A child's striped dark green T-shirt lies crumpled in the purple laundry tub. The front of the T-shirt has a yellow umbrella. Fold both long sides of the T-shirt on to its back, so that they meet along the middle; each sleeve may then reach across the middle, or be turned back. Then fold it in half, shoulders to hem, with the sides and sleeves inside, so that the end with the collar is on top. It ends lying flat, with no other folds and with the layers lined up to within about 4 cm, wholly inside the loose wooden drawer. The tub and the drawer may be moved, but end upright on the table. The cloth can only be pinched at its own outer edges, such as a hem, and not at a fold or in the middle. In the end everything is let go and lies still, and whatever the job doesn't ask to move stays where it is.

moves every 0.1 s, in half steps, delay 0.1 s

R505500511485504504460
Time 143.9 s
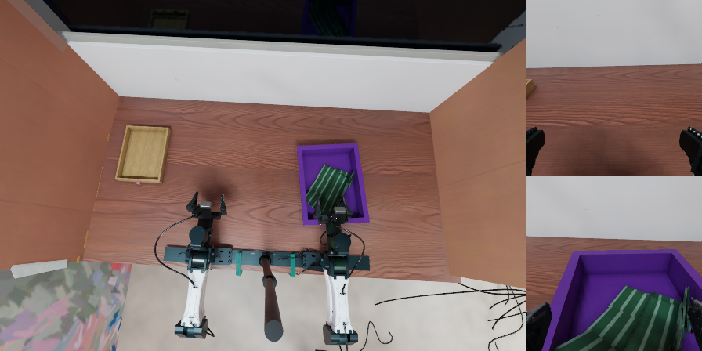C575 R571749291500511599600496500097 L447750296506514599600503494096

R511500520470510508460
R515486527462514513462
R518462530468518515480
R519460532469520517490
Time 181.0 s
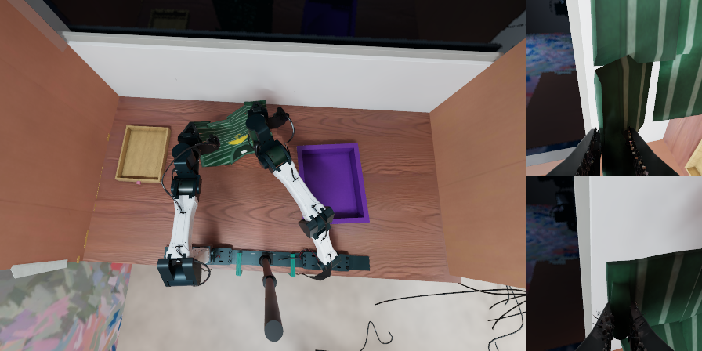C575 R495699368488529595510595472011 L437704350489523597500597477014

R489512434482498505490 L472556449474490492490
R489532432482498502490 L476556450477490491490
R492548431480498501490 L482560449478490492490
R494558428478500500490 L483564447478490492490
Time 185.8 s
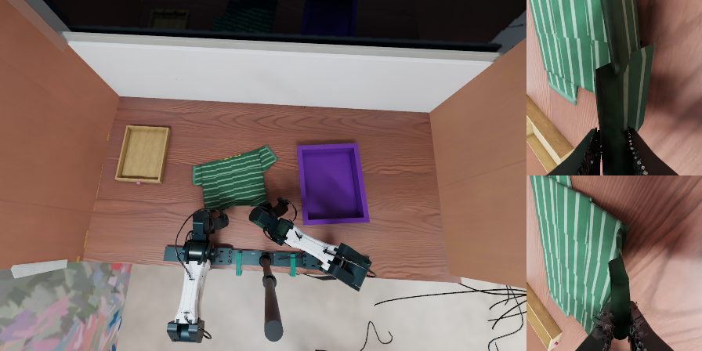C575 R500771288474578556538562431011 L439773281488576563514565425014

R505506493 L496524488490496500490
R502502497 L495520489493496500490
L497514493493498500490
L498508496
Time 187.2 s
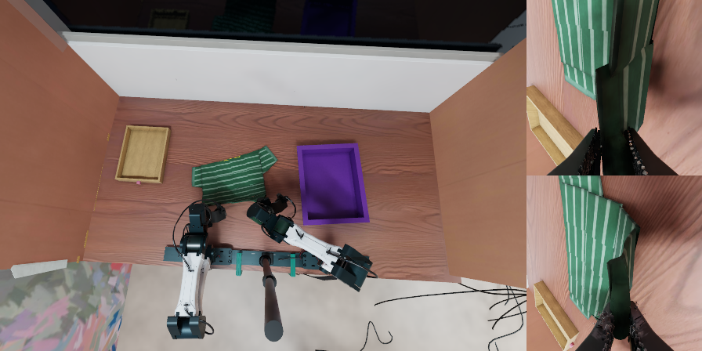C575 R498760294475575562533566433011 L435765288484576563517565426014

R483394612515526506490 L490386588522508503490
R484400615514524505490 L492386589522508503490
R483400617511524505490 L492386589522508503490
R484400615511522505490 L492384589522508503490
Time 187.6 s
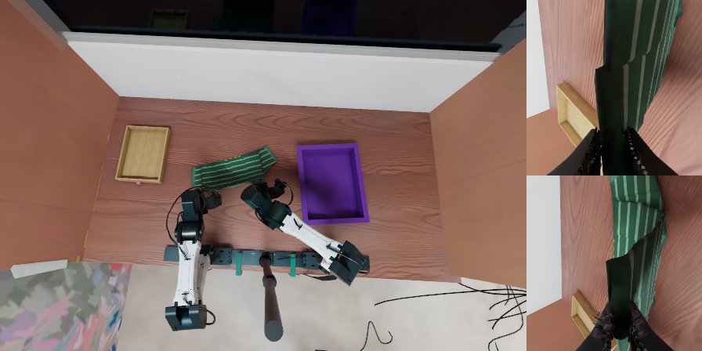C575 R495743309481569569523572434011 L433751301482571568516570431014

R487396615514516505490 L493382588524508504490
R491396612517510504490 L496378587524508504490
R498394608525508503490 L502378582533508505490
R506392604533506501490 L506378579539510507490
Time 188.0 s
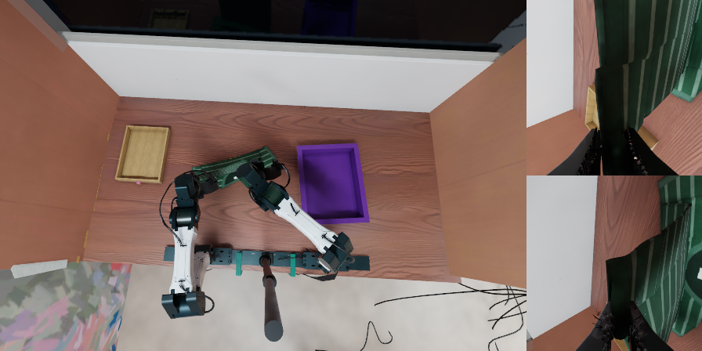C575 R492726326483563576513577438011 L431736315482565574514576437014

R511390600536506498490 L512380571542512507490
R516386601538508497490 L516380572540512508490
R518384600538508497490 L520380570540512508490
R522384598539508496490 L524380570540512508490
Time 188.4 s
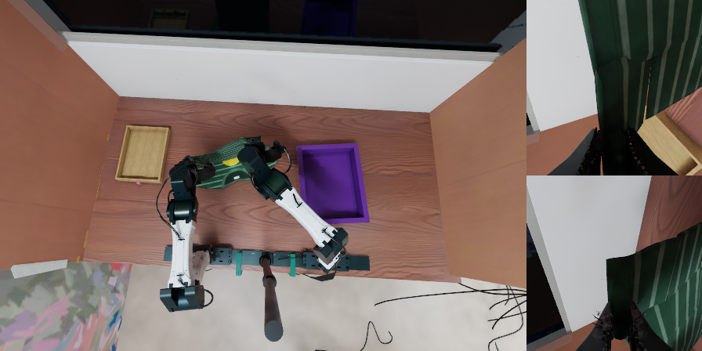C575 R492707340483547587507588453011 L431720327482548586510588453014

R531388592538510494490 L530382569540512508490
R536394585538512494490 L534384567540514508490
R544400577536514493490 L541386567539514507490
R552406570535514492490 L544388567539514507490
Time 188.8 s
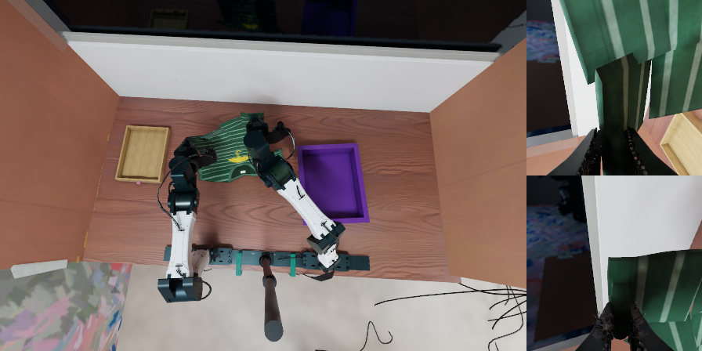C575 R495689353486527595502596473011 L434705339485528595505596472014

R557410569535514492490 L549390570539514507490
R559412570536516493490 L549394570539514507490
R554432573535514492490 L545412572537512506490
R548454575533512491490 L541430572533512505490
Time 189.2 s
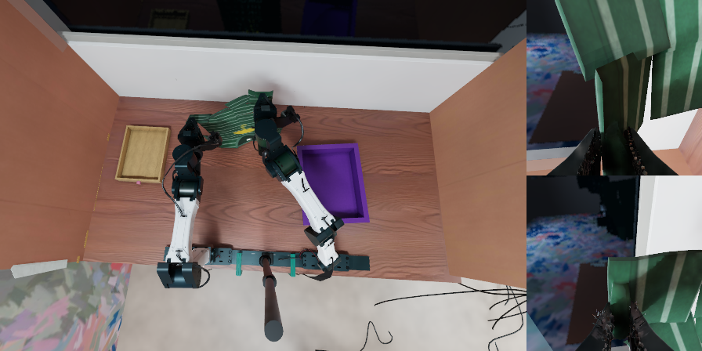C575 R502672363492507599499600493011 L441691352491508599502600492014

R536480561521508490490 L531450553524508504490
R528498565518504488490 L530466555521508505490
R524498570523502491490 L531468560524508504490
R524504575525500493490 L531476568524508504490
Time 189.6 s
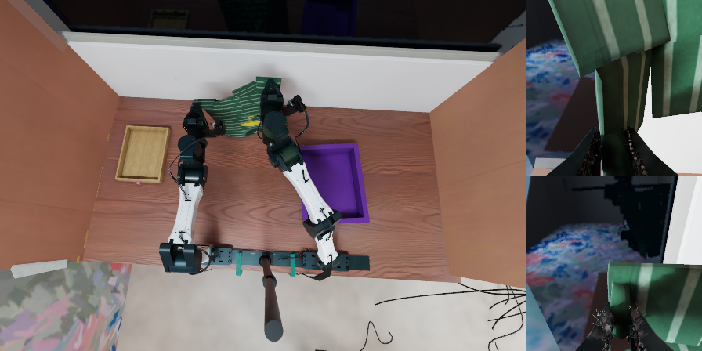C575 R508668372498492600499600508011 L445688362494496600502600504014

R520514570520498489490 L528488561519506504490
R515516559517496490490 L525488549517506504490
R509506540511496491490 L520476528514504505490
R509502533513494492490 L519470522515504503490
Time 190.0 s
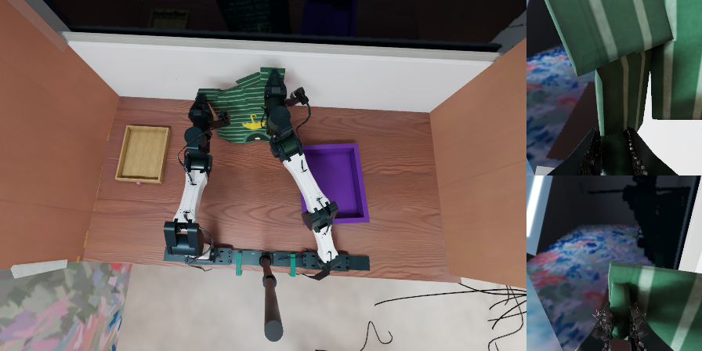C575 R511670381498483598500598517011 L447691373496490599501599510014

R508496530515494493490 L520466521517504504490
R511502534516494491490 L519470522515504503490
R508516537510496490490 L517478521512504504490
R507520536508496488490 L515476520512504504490
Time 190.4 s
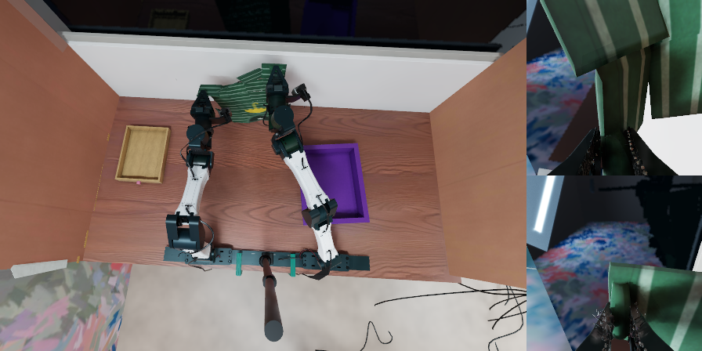C575 R512669384496475597499597525011 L449691376497486599501599514014

R506514533508494491490 L515472517512504504490
R508504527512494494490 L516470516512504504490
R511500527512494494490 L517470514512504504490
R510500521510496492490 L518470510512504504490
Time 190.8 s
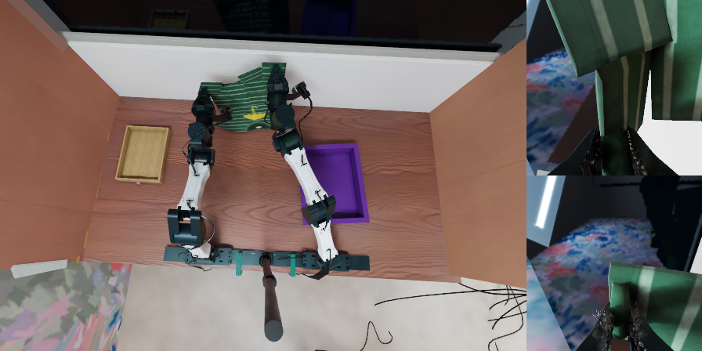C575 R512672387494473596500596527011 L449692379497484599501599516014

R508498517507498493490 L515470506509504504490
R505498513505498493490 L515470503509504504490
R506498512505500493490 L513466502509504504490
R506500512505500493490 L513468502509504504490
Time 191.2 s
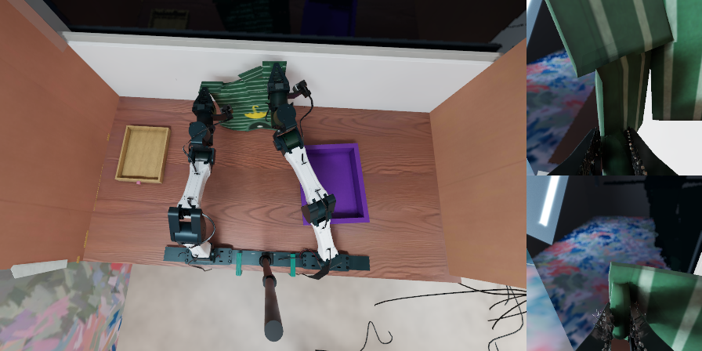C575 R512671388493471595500596529011 L449693380497483599501599517014

R508502513503500495490 L513468502509504504490
R506502512 L512476501508504503490
R504500508 L510486500
L504496501
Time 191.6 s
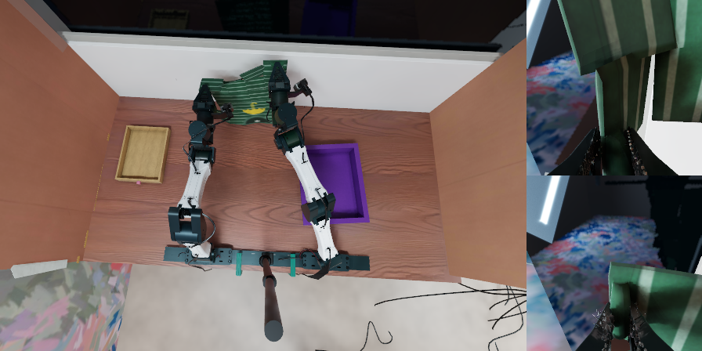C575 R513672389493470595502595530011 L450689380499480598500598520014

hold
hold
hold
hold
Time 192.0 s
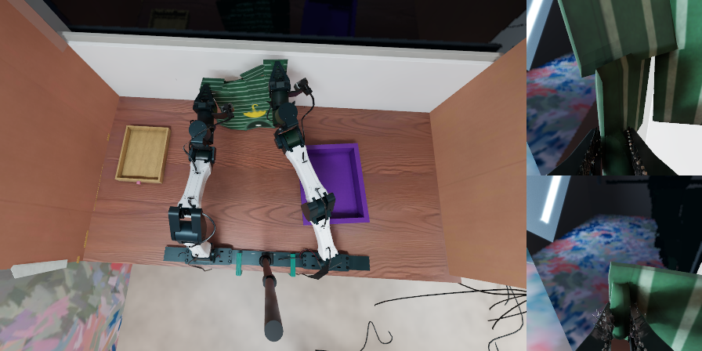C575 R513671389492469595502595531011 L451689380500480598500598520014

hold
hold
hold
hold
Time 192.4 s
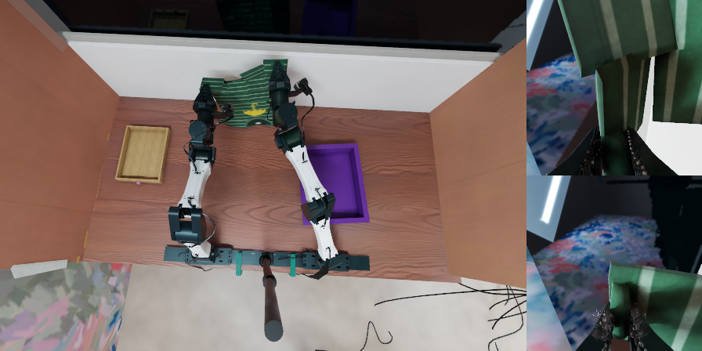C575 R513671389492469595502595531011 L451689380500479598500598521014

hold
hold
hold
hold
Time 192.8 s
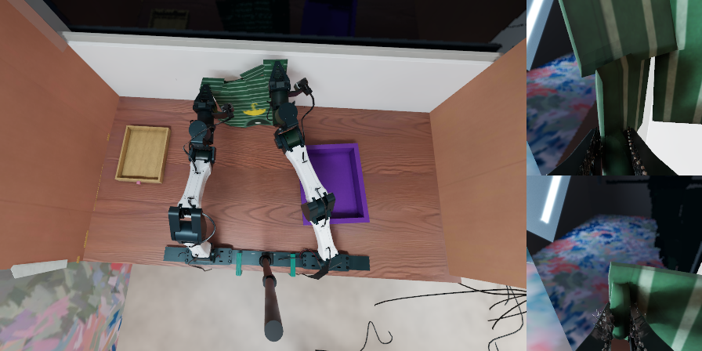C575 R513671389492469595502595531011 L451689380500479598500598521014

hold
hold
hold
hold
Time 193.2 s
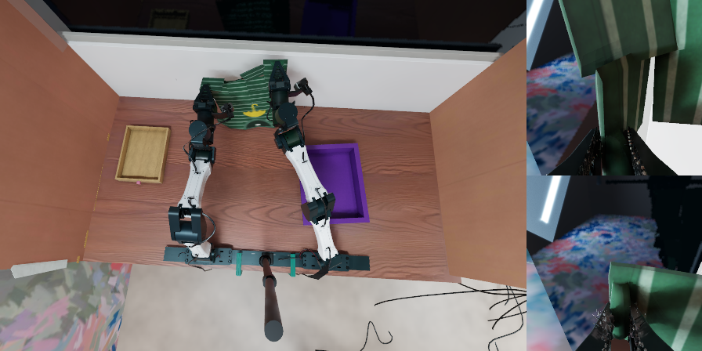C575 R513671389492469595503595531011 L451689380500479598500598521014

hold
hold
hold
hold
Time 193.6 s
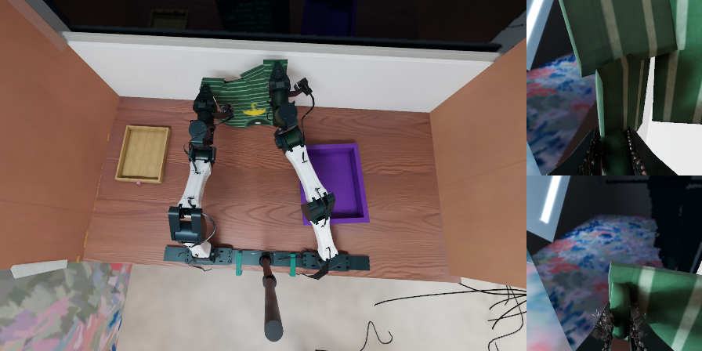C575 R513671389492469595503595531011 L451689380500479598500598521014

hold
hold
hold
hold
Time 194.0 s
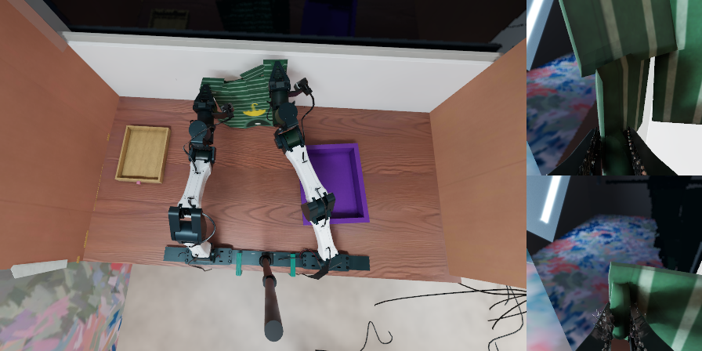C575 R513671389492469595503595531011 L451689380500479598500598521014

hold
hold
hold
hold
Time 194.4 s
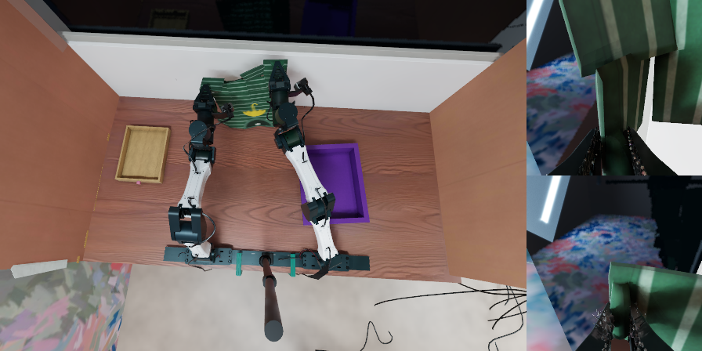C575 R513671390492469595503595531011 L451689380500479598500598521014

hold
hold
hold
hold
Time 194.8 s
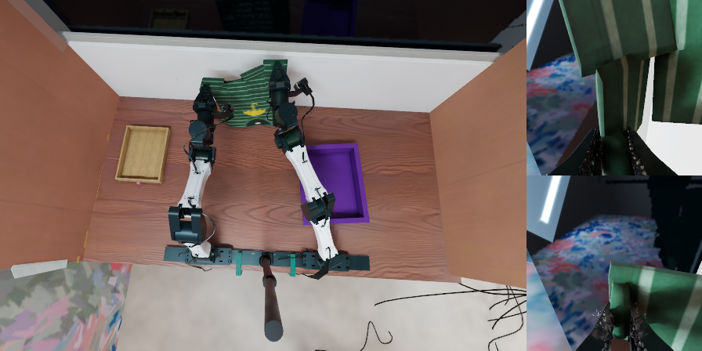C575 R513671390492469595503595531011 L451689380500479598500598521013

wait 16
R502526501492506502490 L502506501
R502552504483512503490 L501514503
R497572491473514503490 L493524485496498499490
R488568468469512503490 L486538471488498499490
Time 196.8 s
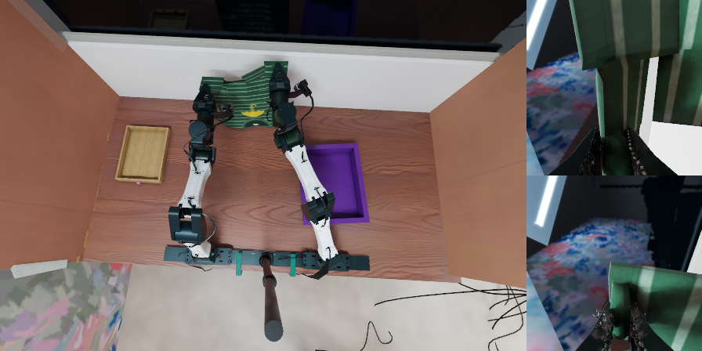C575 R514677391495475597504597526011 L451688380500477597500597523013

R475532434471504504490 L476546447481496499490
R475488410477500506490 L471524419483494500490
R488456419489500509490 L470492424491494499490
R484460424489498509490 L463490423491492499490
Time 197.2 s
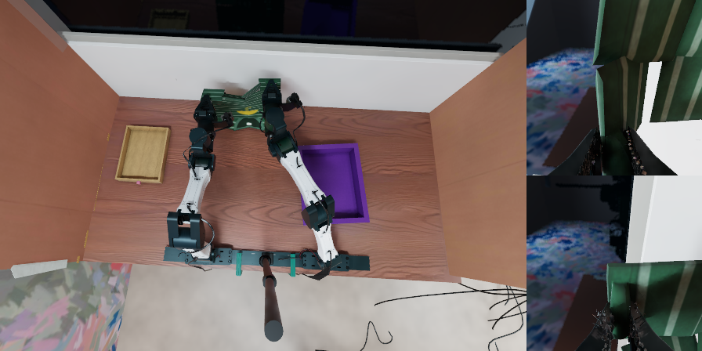C575 R508691385497496600507600505011 L449697374499488599500599512013

R478490429479496505490 L456512423484490499490
R476508440478496504490 L458526434481490499490
R467510438478494504490 L453524434481490499490
R464512436473492503490 L451528430480488498490
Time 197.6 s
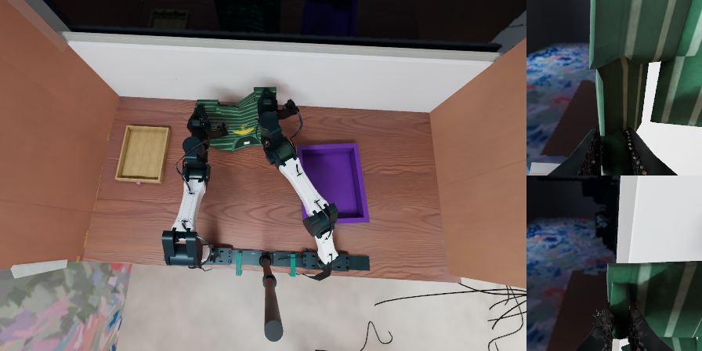C575 R504692377494509599507599492011 L445697364495496600500600504013

R470500441478494504490 L453528434482488498490
R471484436482494509490 L458530430484488499490
R472482432483494510490 L461540427480488498490
R475486437485494511490 L464544432481490499490
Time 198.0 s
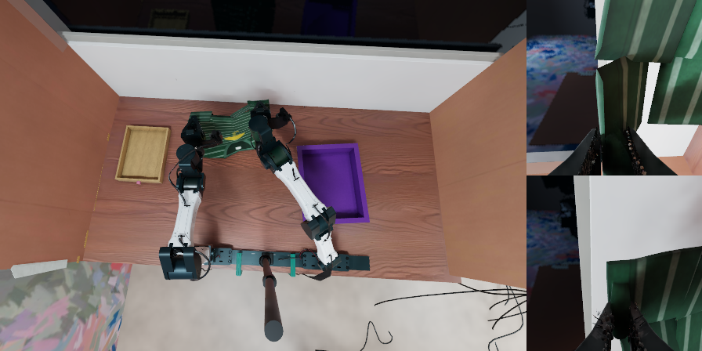C575 R498702369492529595511595472011 L439702355491508599501600492013

R482488431488494511490 L469542435485490497490
R491492426490496510490 L475552434485492497490
R495506416487496508490 L477562431482492498490
R496508432489496505490 L481546446487494498490
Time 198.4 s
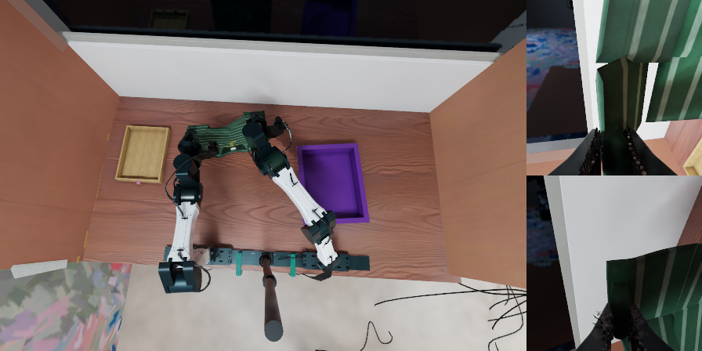C575 R494706360489539592510592463011 L435708345487516598502599484013

R497524434486496503490 L484546445487494498490
R499538431483496500490 L485554441485494497490
R498546421481496499490 L484566431482492498490
R497526434486496503490 L486550447487494498490
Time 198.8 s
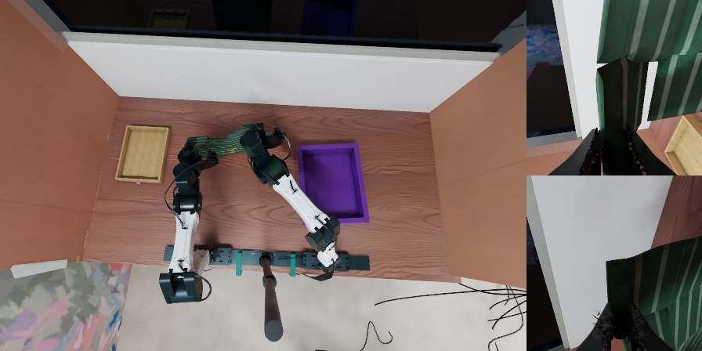C575 R493713351488547587512588454011 L434715337486523596503597477013

R499526434486496503490 L486550447487494498490
R501532428484496501490 L484558443485492497490
R501544418482496502490 L485568434482492498490
R498530433486496503490 L485552448487494498490
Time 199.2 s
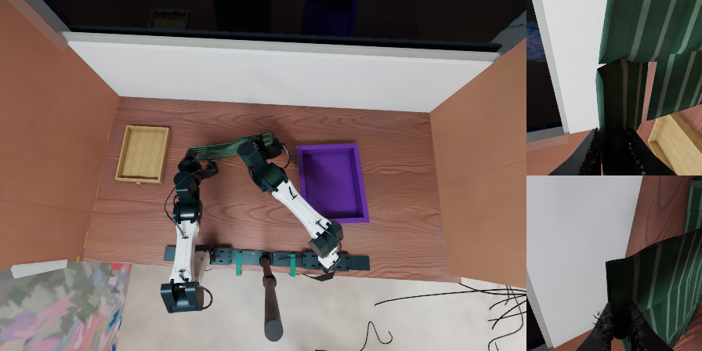C575 R493720342487555583514583447011 L433721329484530594505595470013

R501532435486496503490 L487554448487494498490
R506540431486498503490 L490562444485494497490
R508550418484498501490 L494574435482494498490
R505536433489498502490 L492558451487494498490
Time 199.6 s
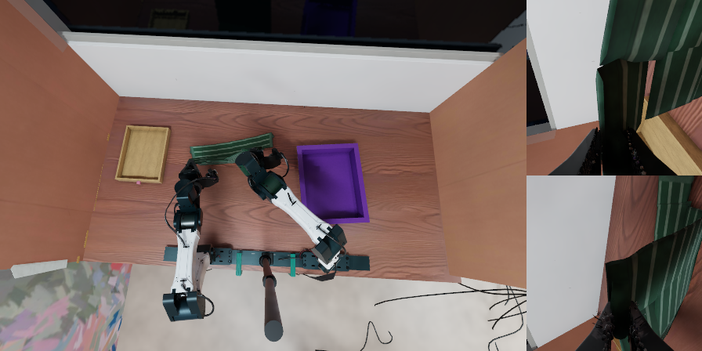C575 R492728333487562578515579440011 L432728322483536592506593465013

R510534436492496502490 L494558452488494499490
R516540431493496500490 L497566447488496499490
R517548422493494500490 L500576437487496498490
R511532437496494502490 L501560452488498499490
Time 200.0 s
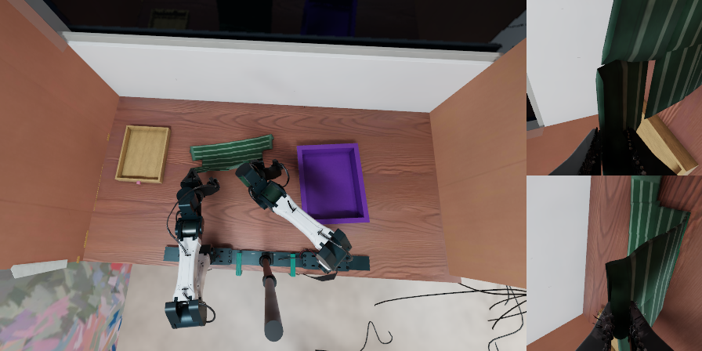C575 R493736324487566573518575436011 L432735315482540590508592461013

R514534441497494501490 L502560455488498499490
R517542436497492501490 L504568449488498499490
R519554423495488497490 L508582440487498498489
R515540440497490498490 L506564456488498499490
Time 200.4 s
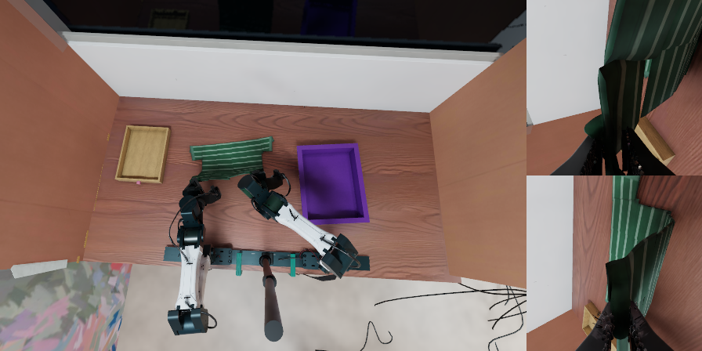C575 R495743315484568571521573435011 L433742307482543588508590458012

R514538441497490498490 L505564457488498499490
R517544436496488499490 L504570452487498498490
R521556424494486498490 L506582441487498498490
R516544441496488499490 L505564457488498499490
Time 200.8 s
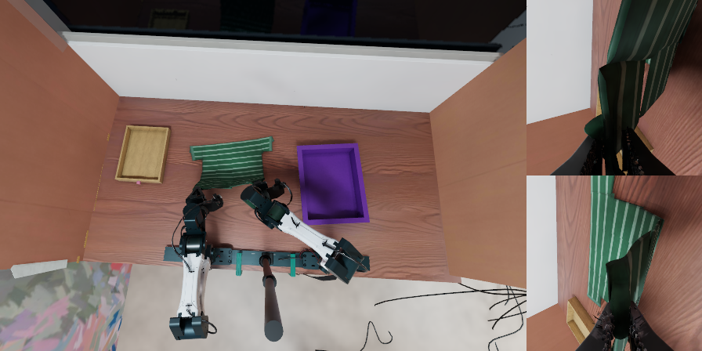C575 R496751307482570569526571434011 L434749301482547587509588454012

R515546443494488498490 L505568457486498500490
R515554440492488497490 L505578450481498499490
R515546447492490497490 L503574456482498498490
R514546451492490497490 L503566463485498497490
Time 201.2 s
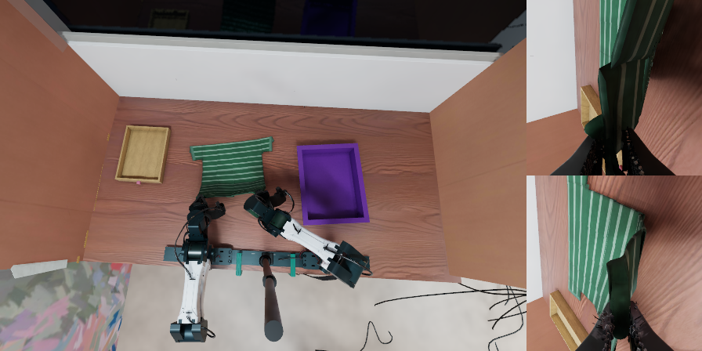C575 R498759299479573565531568434011 L436757294483552584510586449012

R513540456493490500490 L503566463482498498490
R514544451491488499490 L504572462481498499490
R512530462493492500490 L501554474486498500490
R511524466494492501490 L499548477488496499490
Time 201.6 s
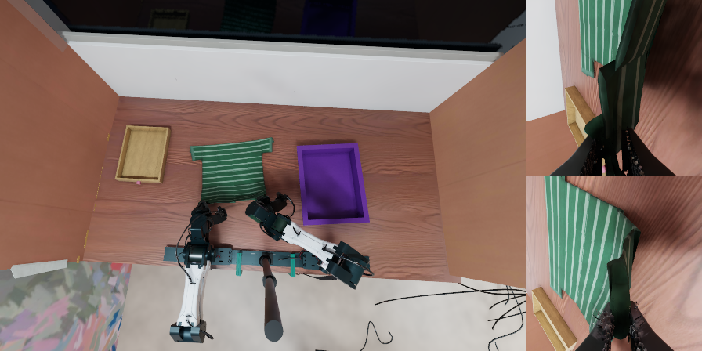C575 R499765294478576561535565432011 L437764289484557581511582444012

R512522469496494502490 L498548474488498499490
R513526467496492499490 L499550473488498499490
R512524469496494499490 L499546477488498499490
R510520471496494499490 L501544481488498499490
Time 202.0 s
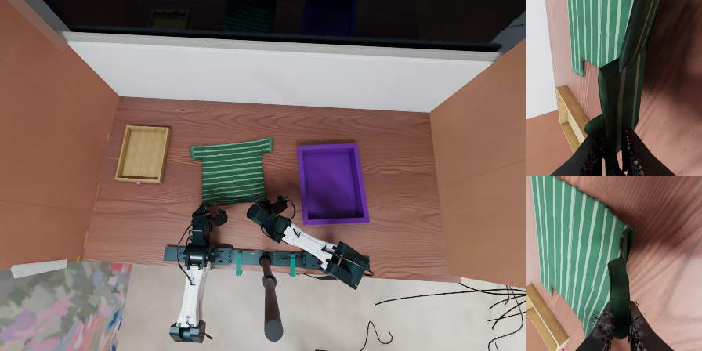C575 R499769291477577559536563432011 L437767287484559579512581442012

R511520474496494499490 L499544480487500501490
R511520474496494499490 L500544478487500501490
R511516476 L500538483490500500490
R509512480 L499534487492500502490
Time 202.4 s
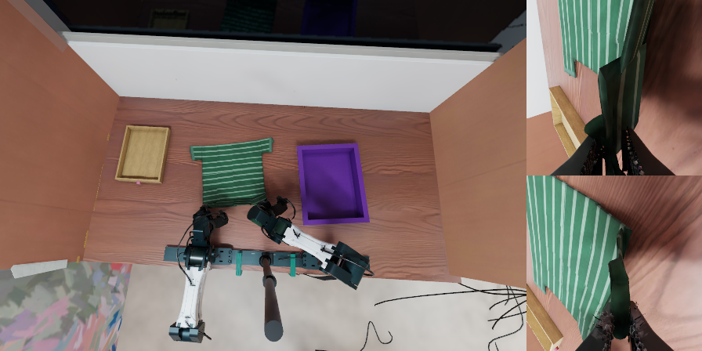C575 R500771289476578557538562431011 L438769285484562577513579440012

R510508482 L498532489492500502490
R509506484 L498530489492500502490
R509508484 L498530489493500503490
R509508484 L498530489493500503490
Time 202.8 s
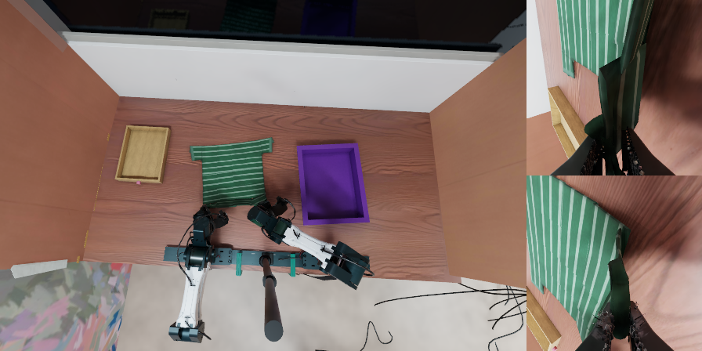C575 R500771289476579557538562431011 L438770285485562577513578439012

R509504487 L497522491494500501490
R505500493 L499512494
L499506497
L498504499
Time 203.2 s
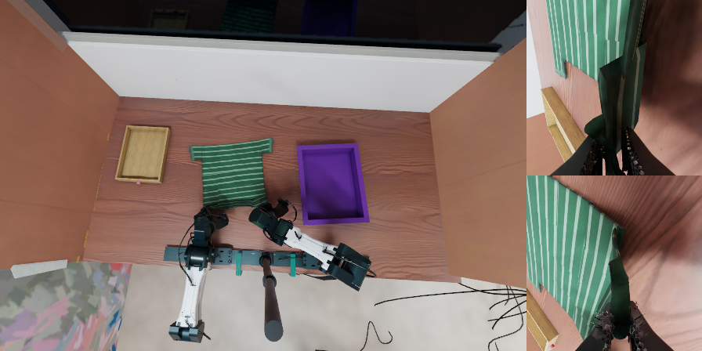C575 R501772287475579556539561431011 L438773284484564575512577438012

hold
hold
hold
hold
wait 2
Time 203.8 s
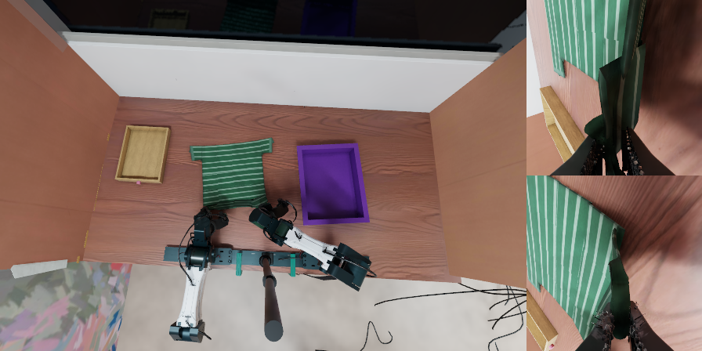C575 R501772287475579556539561431011 L437773284484564575513577437012

hold
hold
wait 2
R497470522505506503490 L498468520502500501490
R493438542509512504490 L492438543506500502490
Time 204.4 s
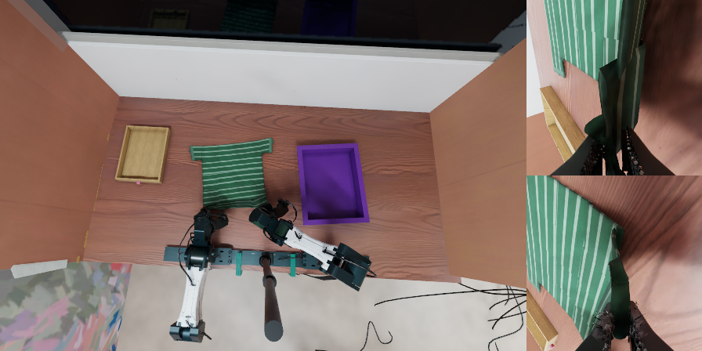C575 R501772287475579556539561431011 L437773284483564575512577437012

R489410563514516507490 L490408561508500503490
R480386581521520512490 L493388570513502502490
R486382595522524510490 L495384574515504503490
R490384600520526506490 L493386578516504501490
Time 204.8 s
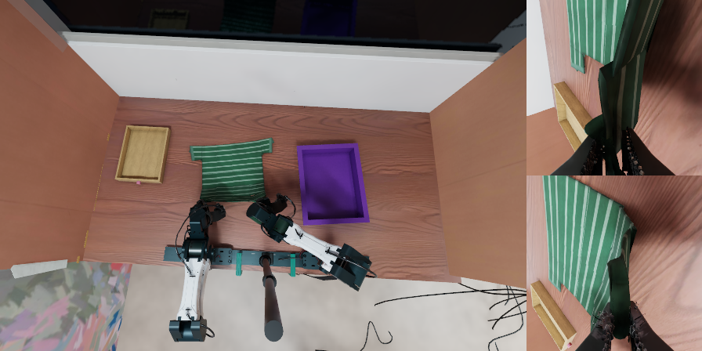C575 R498761294475575561534566432011 L435763292481562576512578439012

R488388609518526505490 L492384582518504502490
R488398613515526503490 L491386584518504502490
R489402614512526504490 L492384586518504502490
R488400616511524505490 L490384588519504504490
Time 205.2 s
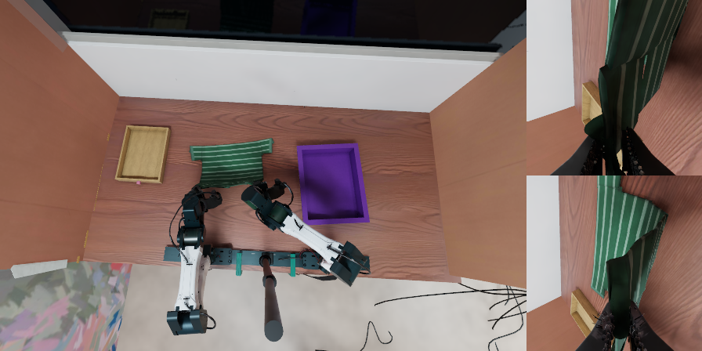C575 R495743309479569569523572434011 L432748304480558579511582443012

R491398615512518504490 L492382589520504502490
R494396615513514502490 L494382586520504502490
R502394610520512502490 L500378585527506504490
R507394607529508500490 L505378584533506505490
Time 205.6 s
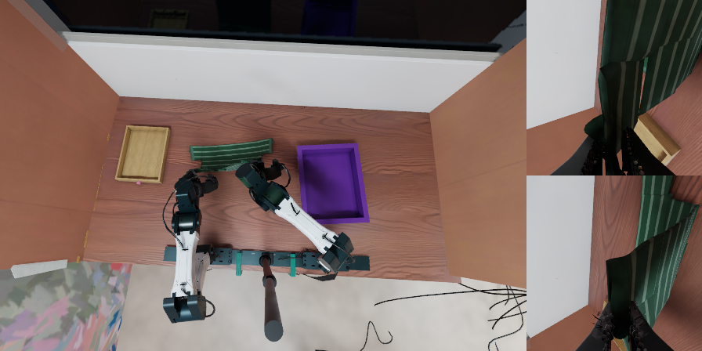C575 R492726325482565574514576437011 L431733317480552583510585449012

R518394600533510498490 L513380580535508505490
R524392599537510496490 L520382577535510505490
R528388600539512496490 L524382575537510506490
R531388599539512496490 L530382576537512506490
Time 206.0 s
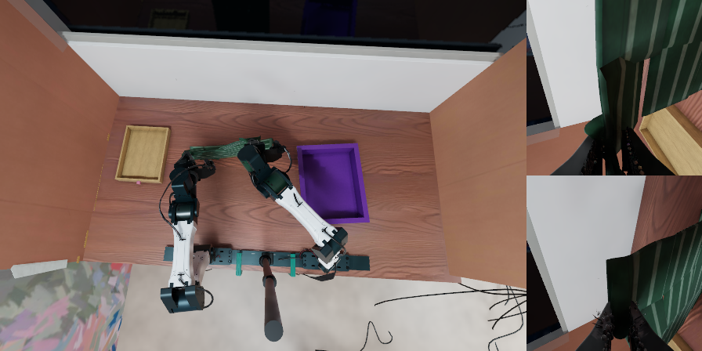C575 R492708340482550585508587451011 L430716330481536591506593465012

R536390600538512494490 L533386576535512505490
R538392599538514494490 L535386575535512505490
R546402592538516494490 L543392578535512505490
R551412584539516493490 L548396579534514504490
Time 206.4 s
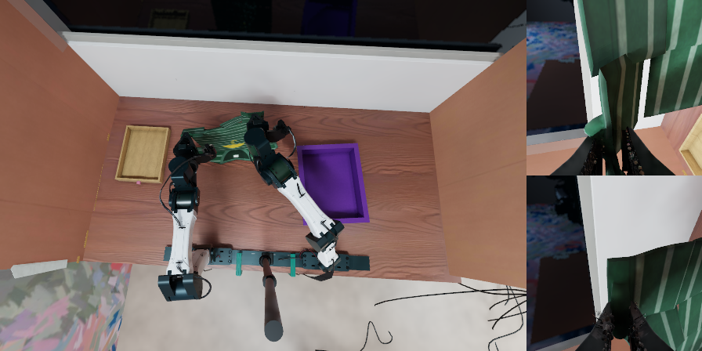C575 R495689354485530594503596471011 L434701342485517597501599483012

R559424577539518493490 L552406580532514503490
R564430576537518492490 L554408581533514501490
R562452576533516491490 L555426582530514502490
R557468580530516492490 L553444582526512501490
